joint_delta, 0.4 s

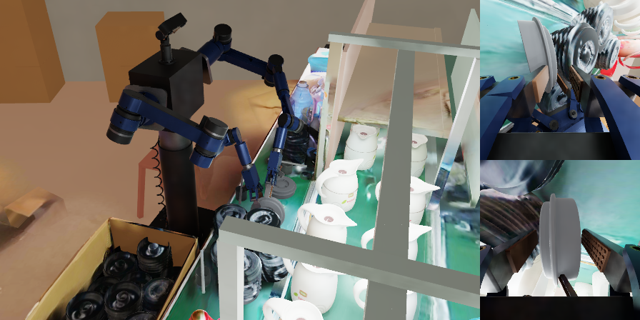R joints -20 87 -85 -134 -85 94, 417 -113 97, 40 -18 -90, -9 97 -24, 62. L joints 14 80 -58 56 -32 143, 444 -105 159, 2 -67 -74, 2 -74 67, 31. Torso joints 118. Base. Camera 821 -1442 1283, -29 77 -56, 94 35 0

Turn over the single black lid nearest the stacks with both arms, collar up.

R501500500500500498459 L500500500500500500499 B500500500
